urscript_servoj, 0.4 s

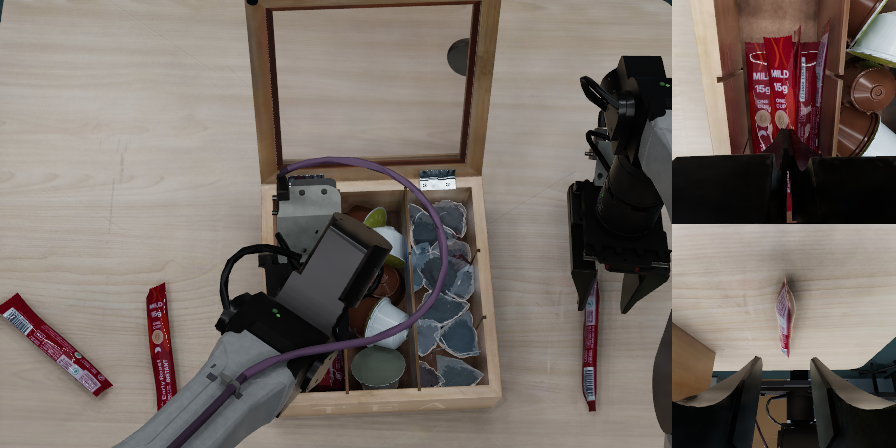R joints 1 126 97 -77 -1 5, 319 -218 55, -27 2 -96, -7 -100 0, 39. L joints -33 90 51 -23 -17 -33, 298 77 57, 53 1 -85, 7 -100 3, 0. Camera 48 45 1058, 32 1 -95, 3 -100 0
servoj([0.0139, 2.1975, 1.6991, -1.3435, -0.0205, 0.0787]) # right
rq_move(141) # right
servoj([-0.5689, 1.5754, 0.8844, -0.4007, -0.2943, -0.5745]) # left
rq_move(255) # left

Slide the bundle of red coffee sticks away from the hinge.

servoj([0.0140, 2.1976, 1.7012, -1.3479, -0.0197, 0.0789]) # right
rq_move(142) # right
servoj([-0.5624, 1.5775, 0.8838, -0.4287, -0.2997, -0.5647]) # left
